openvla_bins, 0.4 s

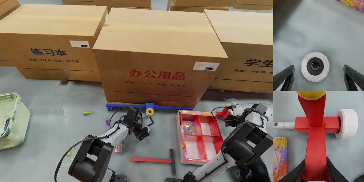R 584 192 867, 5 23 97, 100 6 -6, 28. L 51 232 841, 57 28 77, 43 70 -57, 83. Camera 863, 1 -62 -79

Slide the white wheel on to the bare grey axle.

122 105 97 127 122 129 0 128 129 128 127 129 129 218
